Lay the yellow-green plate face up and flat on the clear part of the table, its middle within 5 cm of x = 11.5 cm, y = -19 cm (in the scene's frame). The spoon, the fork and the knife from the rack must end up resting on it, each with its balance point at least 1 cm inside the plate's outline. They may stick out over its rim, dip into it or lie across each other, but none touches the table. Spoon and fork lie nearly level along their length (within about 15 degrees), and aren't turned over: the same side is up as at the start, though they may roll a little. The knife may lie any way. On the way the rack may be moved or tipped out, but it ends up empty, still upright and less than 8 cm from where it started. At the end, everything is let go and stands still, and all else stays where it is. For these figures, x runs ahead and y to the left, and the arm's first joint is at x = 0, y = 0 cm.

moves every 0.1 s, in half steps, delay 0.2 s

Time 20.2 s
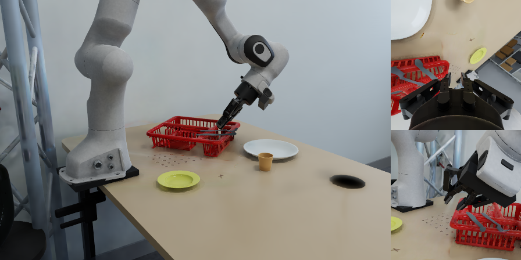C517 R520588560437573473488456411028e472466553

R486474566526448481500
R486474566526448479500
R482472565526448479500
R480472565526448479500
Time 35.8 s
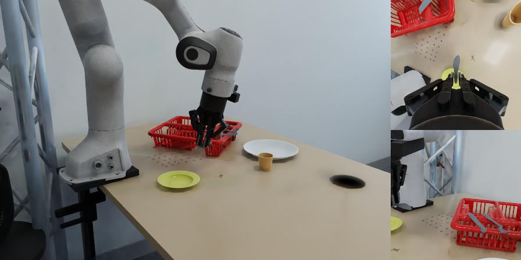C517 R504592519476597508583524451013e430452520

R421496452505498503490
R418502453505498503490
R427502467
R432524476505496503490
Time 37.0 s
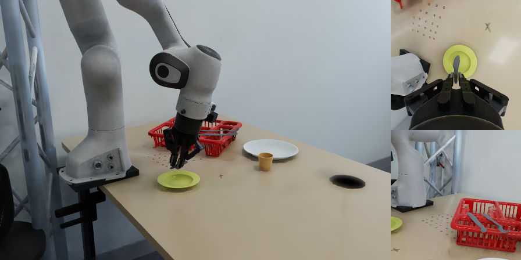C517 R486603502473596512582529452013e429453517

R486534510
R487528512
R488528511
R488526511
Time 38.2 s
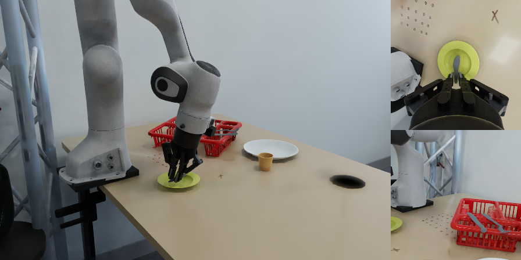C517 R485612501472595511582530452013e445453520

R490504509
R491504506
R495502503
hold
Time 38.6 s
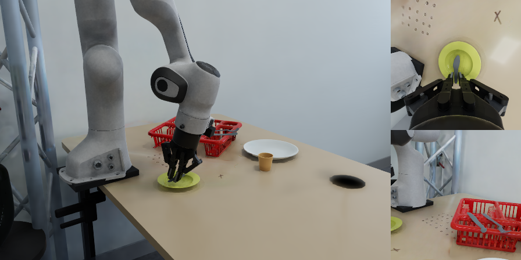C517 R485612502471595511583531453013e445453520

hold
hold
hold
R502502499500500500514
R500502500500500500514
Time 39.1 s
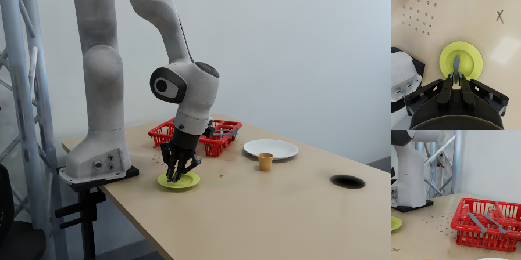C517 R484612503471595512583531453013e445453520

R502496499498500501514
R502490499499500502506
R505456497
R511422495
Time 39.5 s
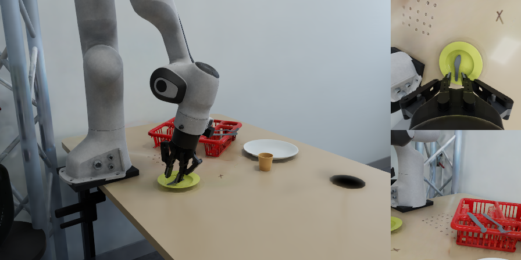C517 R484612503471595512583531453027e445453520

R518396499498504501500
R528378505498508494500
R543384516496518491500
R554396523489524490500
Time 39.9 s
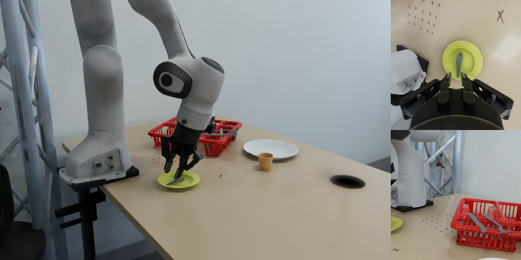C517 R484607502466594510582534454027e439453518

R564422533484526494500
R571444542481528499500
R557462537486522502500
R559474545486522504500
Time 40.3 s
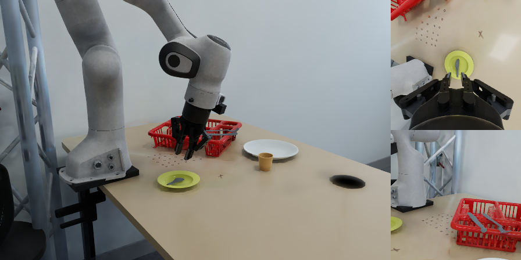C517 R491595506471595512578531446027e425453516

R562482546485524506500
R555488535485522506500
R559492543485522506500
R563496550483524506500
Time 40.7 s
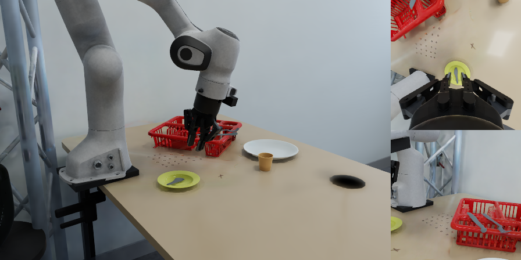C517 R501591514474596510572526435027e427453517

R557496545485522506500
R559496553485522506500
R561496561485524504500
R556496556485522504500
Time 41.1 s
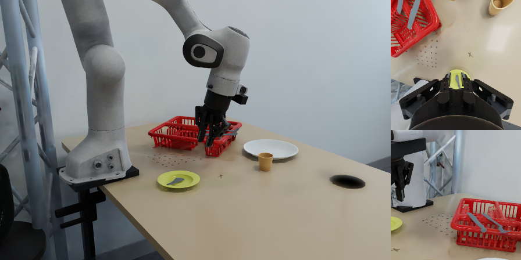C517 R507591522473596508565525428027e434452520

R556496564485522504500
R553496571485524504500
R549494568486524504500
R546494575486524502500
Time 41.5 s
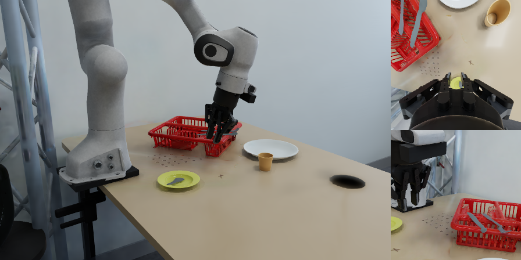C517 R514591532472596505557521420027e442452526

R545492579486524502500
R541492578486522504500
R538490583486522504500
R535490586486524504500
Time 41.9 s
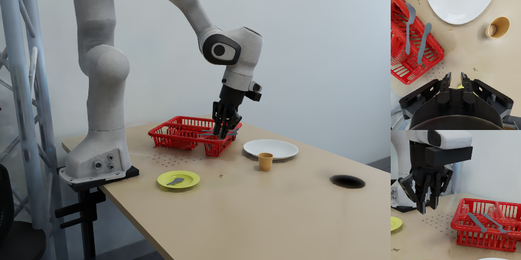C517 R520592544472596503548517414027e448453531

R532490583488522503500
R526488586489522505500
R523488589489522505500
R520486586489522505500
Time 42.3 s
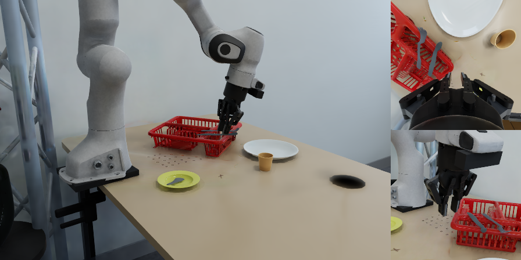C517 R524592557472596501540513409027e452454536

R517486589488522503500
R513486592488524503500
R510486588488522503500
R508486580489520505500
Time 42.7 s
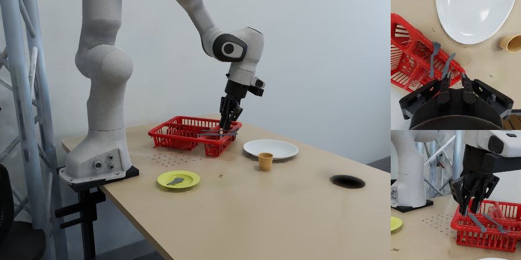C517 R525593570471596500531509405027e456456542

R507484568489520505500
R507484558491518504500
R508484547492516502500
R506482540494514502500
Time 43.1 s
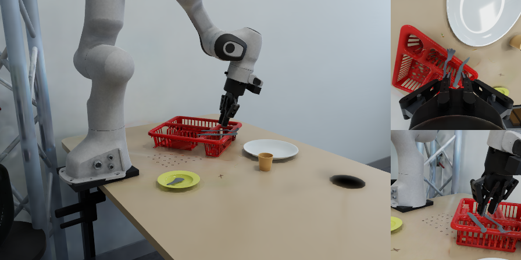C517 R525593581470595498523505403027e458457546

R506480531494512502500
R505480528495512503500
R505480526495512503500
R505480526495512503500
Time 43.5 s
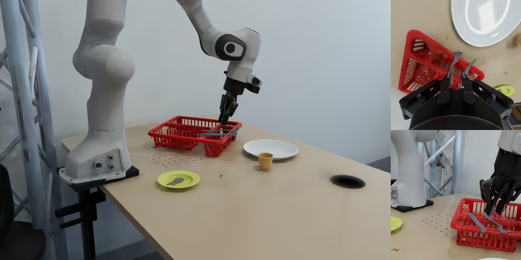C517 R525593587470595497519503402027e459458549

R503480528494512502500
R504480524494510502500
R505480519496508501500
R505480513496506501500
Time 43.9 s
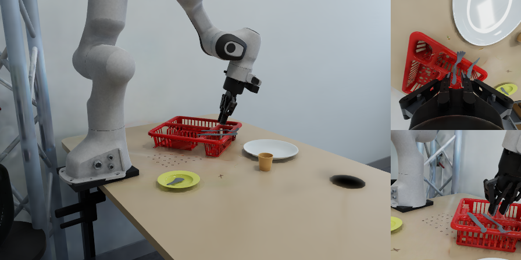C517 R524593589469595497515501401027e460459550

R506480509499506502500
R506480507499506502500
R506480507499506502500
R507482504
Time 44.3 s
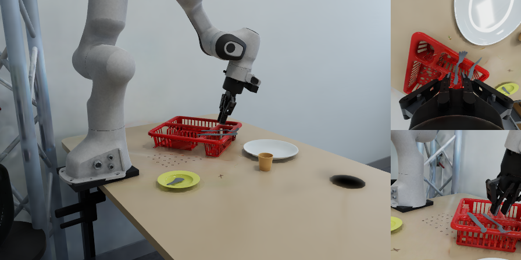C517 R524593590469595496514501401027e460459550

R505486503
R504492499
R501496496
R499500496
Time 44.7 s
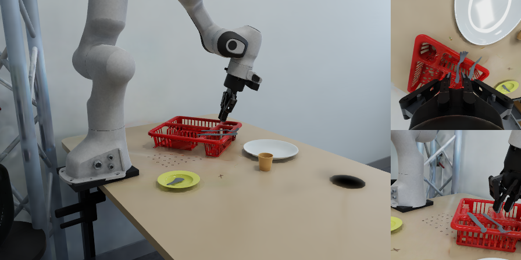C517 R525591592468595497512501401027e460459550

R497500497
hold
hold
hold
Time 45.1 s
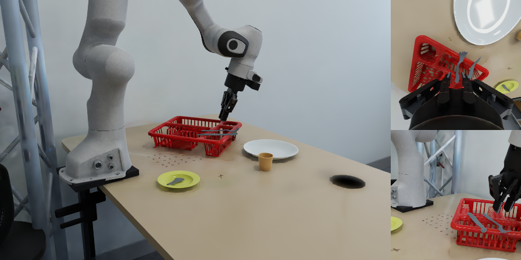C517 R525591591468595497512501401027e460459550

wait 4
R498512494
R500526492
R494548491
R492568492
R493568496
R494560500
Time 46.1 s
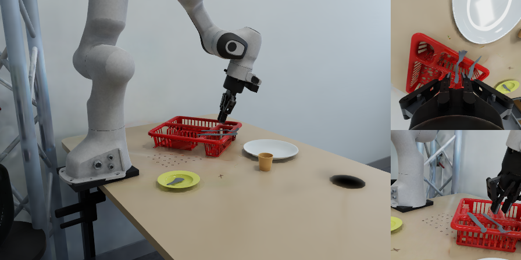C517 R524593590468595496511500401027e461459551

R499542504
R504526507
R506514509
R506510509
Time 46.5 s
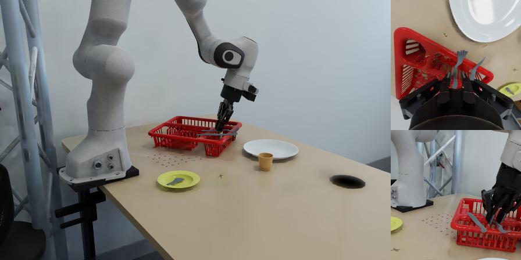C517 R522601589468594494511498401027e463461553

R508508506
R508508506
R508508506
R508508506
R505510505503500497473
R503510503502500499473
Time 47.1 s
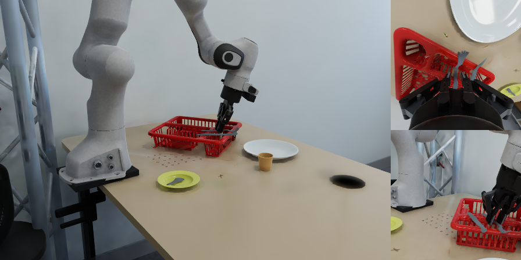C517 R522601590468595495511499401027e463461553

R501508502500500500474
R498506501500500500489
R498498501500500500489
R498492501500500500489
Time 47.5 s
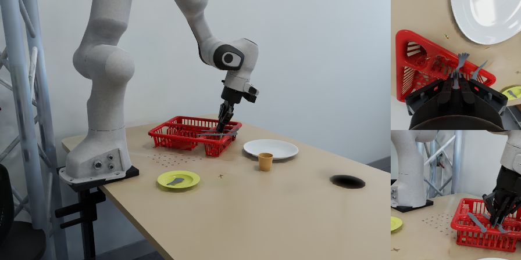C517 R523602590469595497511500401011e463461553

R498470501
R498448501
R498428501
R498410501
R498420499
R498436492
R497456488
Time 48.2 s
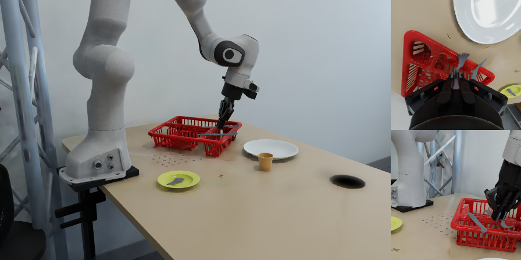C517 R523598591468595498512502401011e462460552

R496468485494500500490
R494474485494500500490
R494474485494500500490
R497476488494502500490
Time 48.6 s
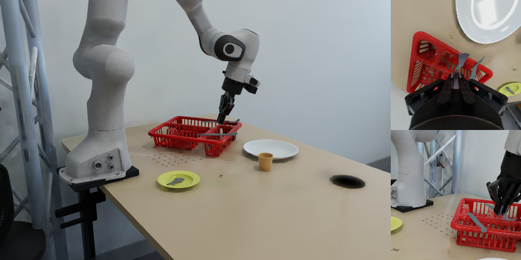C517 R523594592468595499512503401011e460459550

R498478492
R500486494
R501494496
R501502496
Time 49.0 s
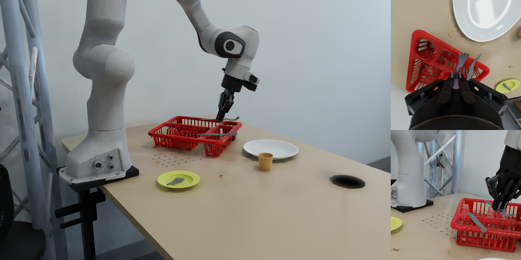C517 R522591591468595497512500401011e459458549

R499506498
R498508499
R498508501
R498506501
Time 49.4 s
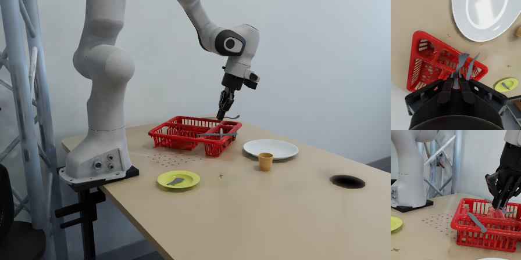C517 R523590590468595496511500401011e458458548

R501506502
R502504501
R503504503
R503504503
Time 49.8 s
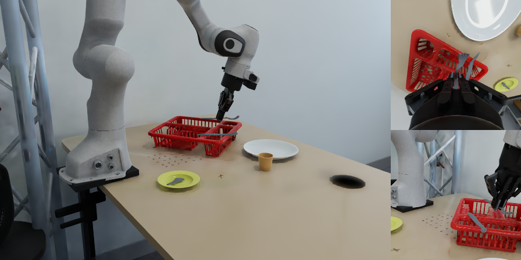C517 R522590590468595496511500401011e458458548

R505504488
R506504474
R508504444499504498490
R509502421
R508500417502504499490
R504494410504502499490
R497488408505502497490
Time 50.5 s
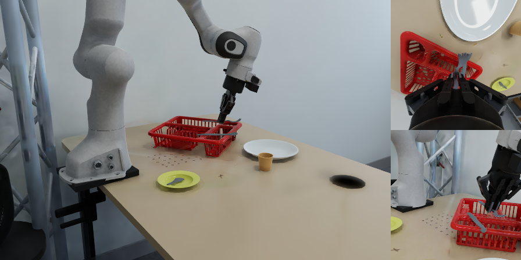C517 R524592583468595495509498400011e458458547

R493486409505502497490
R487484408507502496490
R482484408507502496490
R481484410507502496490
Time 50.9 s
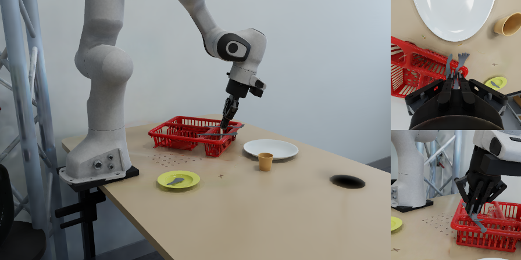C517 R525593569467594495506497400011e458457543

R474486410505502497490
R470486409505502497490
R470488415505502497490
R465488414505502497490
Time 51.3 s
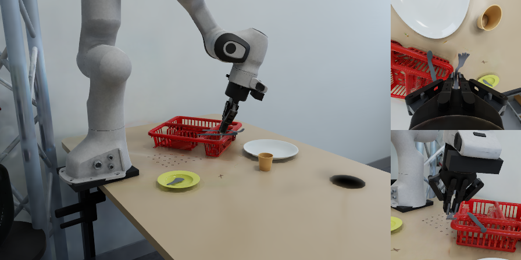C517 R523592555467594497503498400011e454455538

R461488415507504494490
R460488417507504494490
R454488419507504494490
R450486420507502494490
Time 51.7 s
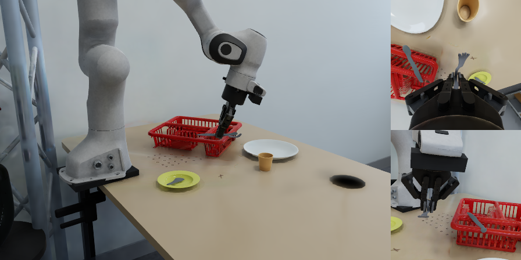C517 R519592541466594497500497400011e450454532

R450486428507502494490
R445486430507502494490
R441488431507504494490
R443488438507504494490
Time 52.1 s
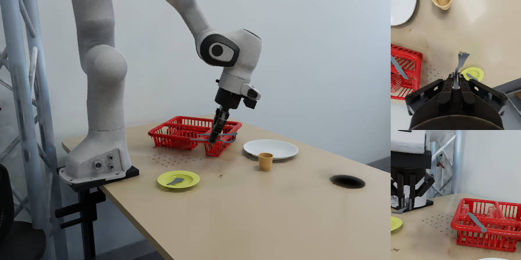C517 R512592528466594498498497400011e444453527

R439490441507504494490
R434490443507504494490
R440490452507502494490
R434496453507504494490
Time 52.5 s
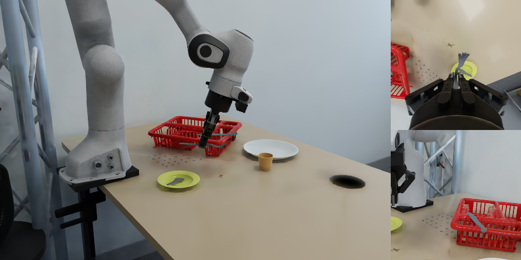C517 R504592518466594499494497400011e437452522

R428502455506504492490
R439502464506504492490
R445526473506504492490
R454544481506502492490
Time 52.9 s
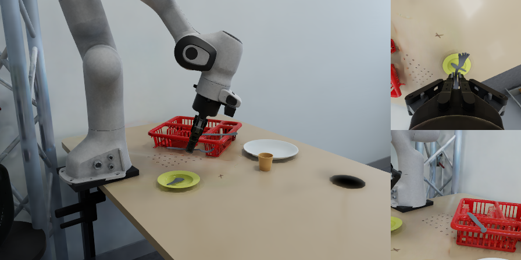C517 R495593509466594500492497400011e429452519

R464550487504502493490
R473558491
R483558490
R490558486
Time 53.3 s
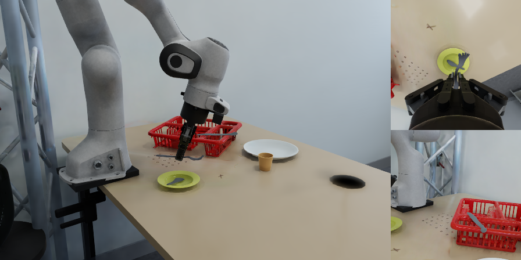C517 R488598507469595503489500401011e426453518

R492556484
R494550485
R497540488
R498534494
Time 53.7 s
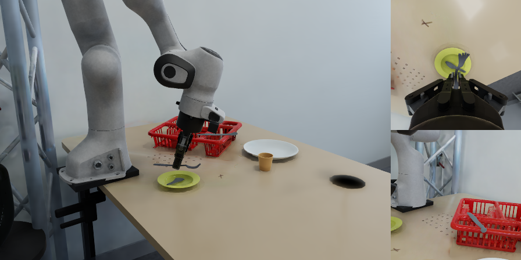C517 R486604506471596503489500401011e432452519

R501530496
R503528497
R503528495
R503528495
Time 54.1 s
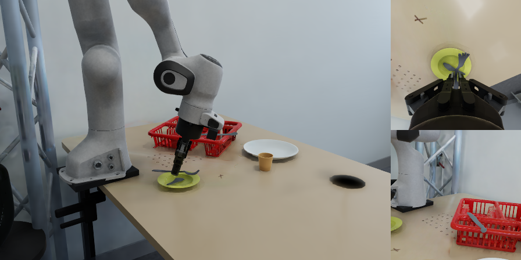C517 R486608506470595502490499401011e439453520

R503522495
R503518495
R505512495
R507510494
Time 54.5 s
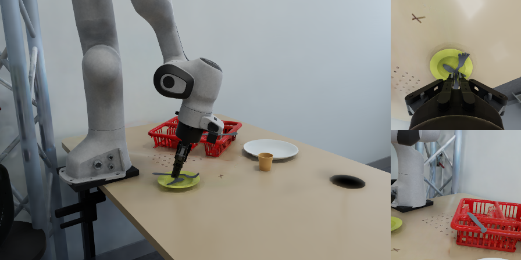C517 R485611506470595503489499401011e443453521

R507508494
R507508494
R506508492
R504506493
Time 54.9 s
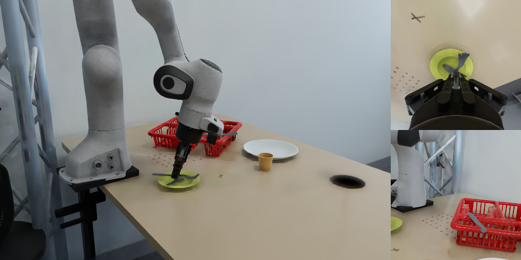C517 R485611506470595503489500401011e444453521

R502504493
hold
hold
hold
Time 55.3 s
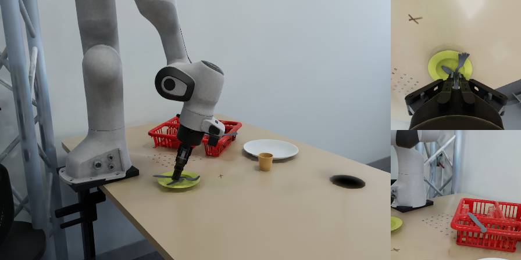C517 R486612505469595503489500401011e447453522

R499498504
R499498504
R499498504
R499498504
R499498504
R499498504
R499498504
R499498504502500499514
R499500504502500499510
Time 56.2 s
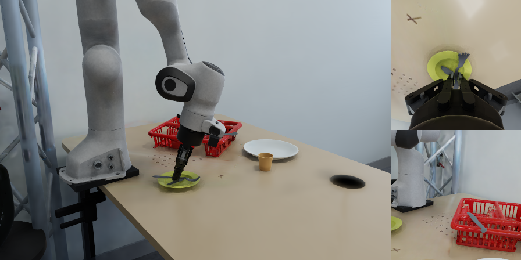C517 R486613504469595503489499401011e448454522

R501490504502500499510
R502482501
R506446500
R511408501
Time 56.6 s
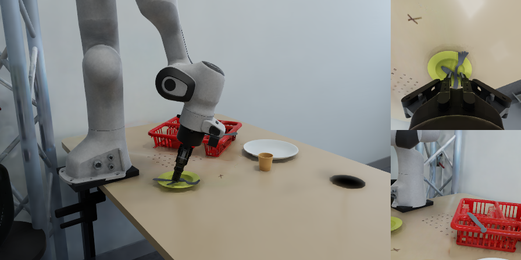C517 R486613505469595503489500401021e447453522

R520386505
R529376507498500494500
R544392520497500495512
R553414530495498495512
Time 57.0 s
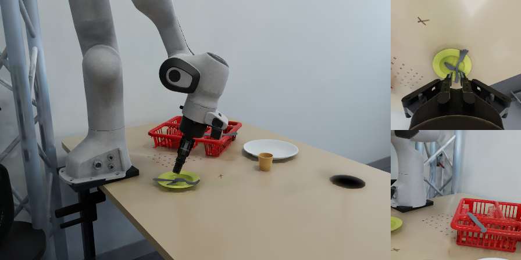C517 R488604506467594505491502400021e438453520

R545444521493498498511
R550466534492498502500
R555480546493500504500
R553486546493500504500
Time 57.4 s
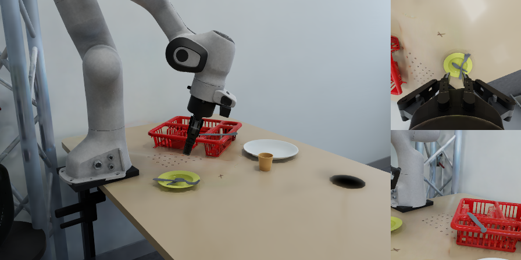C517 R495593511471595505493503400033e425453517

R557494551491500506500
R557500553492500508500
R554504548490500509500
R555508554490500509500
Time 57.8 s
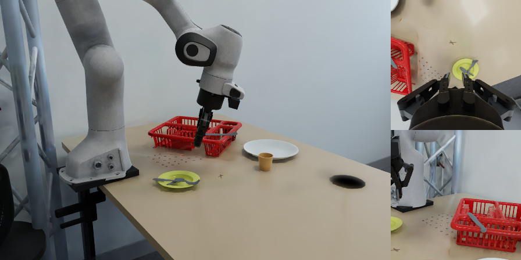C517 R502590520472596506494505400033e428453518

R555508560490500509500
R553508561489500507500
R551508567489500507500
R548506574491500506500
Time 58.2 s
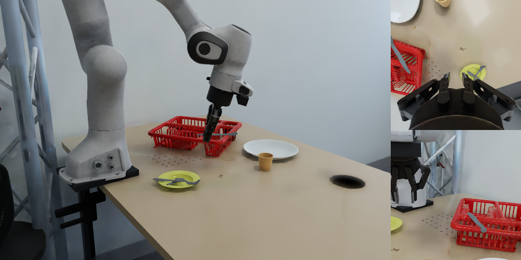C517 R509590530471596505496504400033e436452522

R546506575491500506500
R541506578491500506500
R538506581491500506500
R532508583491500506500
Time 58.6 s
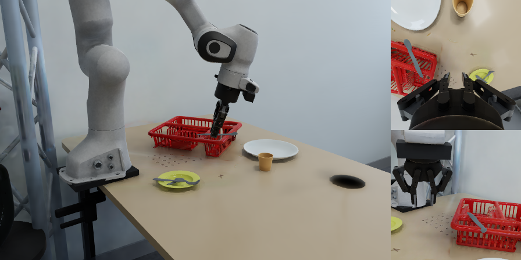C517 R515590540471596504497504400033e442452527

R528508586493500506500
R523506589493500506500
R521506588493500506500
R517506580493500506500
